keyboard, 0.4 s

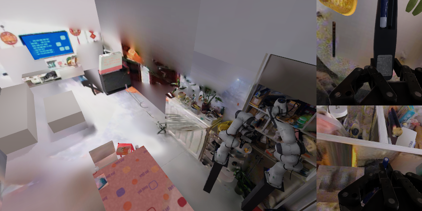R 1431 1183 1402, 42 81 40, -72 2 70, 9. L 1263 1793 1425, -2 100 2, -78 -3 62, 42. Camera 1805, 0 61 79, 100 0 0

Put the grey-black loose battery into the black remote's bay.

R> a31 f1 s34 j1 x9 L> x40
